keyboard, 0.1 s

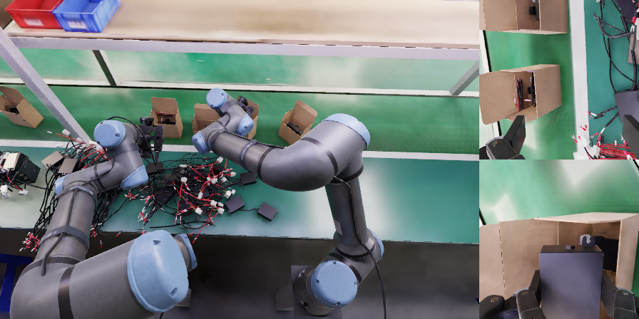R 21 878 801, 33 82 47, -46 58 -68, 54. L -326 777 589, 6 82 57, -9 57 -81, 88. Camera 1015, 1 84 54, 100 -1 0

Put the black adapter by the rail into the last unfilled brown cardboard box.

R> r1 z15 L> x1
